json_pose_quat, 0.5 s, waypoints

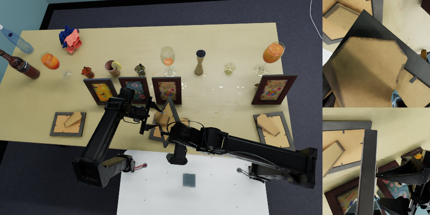R 132 73 199, 26 55 -79, 3 81 58, 13. L 211 132 146, -3 -77 -64, 95 -22 23, 56. Camera -14 11 943, 33 14 -93, 5 -99 -13
{"right": {"position": [0.132, 0.073, 0.199], "rotation": [0.122, 0.057, 0.944, 0.301], "gripper": 0.013}, "left": {"position": [0.211, 0.132, 0.146], "rotation": [0.337, 0.737, 0.526, -0.258], "gripper": 0.056}}

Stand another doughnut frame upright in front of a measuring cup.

{"right": {"position": [0.132, 0.074, 0.199], "rotation": [0.120, 0.053, 0.945, 0.299], "gripper": 0.000}, "left": {"position": [0.209, 0.144, 0.158], "rotation": [0.256, 0.761, 0.583, -0.125], "gripper": 0.015}}
